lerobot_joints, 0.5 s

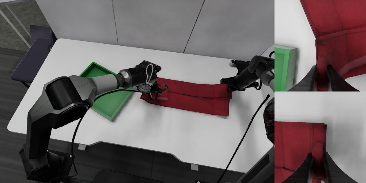R joints -9 122 -92 -2 54 -10, 452 -387 76, 17 -4 -98, 1 -100 5, 12. L joints -46 125 -95 16 54 -40, 372 6 79, 28 1 -96, -22 -97 -7, 12. Camera 18 -21 708, 47 9 -88, 18 -98 0
{"right_j1.pos": -8.5, "right_j2.pos": 122.0, "right_j3.pos": -91.9, "right_j4.pos": -2.3, "right_j5.pos": 54.4, "right_j6.pos": -10.2, "right_grip.pos": 12, "left_j1.pos": -45.8, "left_j2.pos": 124.8, "left_j3.pos": -95.3, "left_j4.pos": 16.2, "left_j5.pos": 54.1, "left_j6.pos": -39.8, "left_grip.pos": 12}

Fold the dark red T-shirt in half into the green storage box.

{"right_j1.pos": -8.3, "right_j2.pos": 121.6, "right_j3.pos": -91.6, "right_j4.pos": -2.5, "right_j5.pos": 54.3, "right_j6.pos": -9.9, "right_grip.pos": 0, "left_j1.pos": -45.8, "left_j2.pos": 124.2, "left_j3.pos": -94.3, "left_j4.pos": 16.4, "left_j5.pos": 53.4, "left_j6.pos": -40.4, "left_grip.pos": 0}
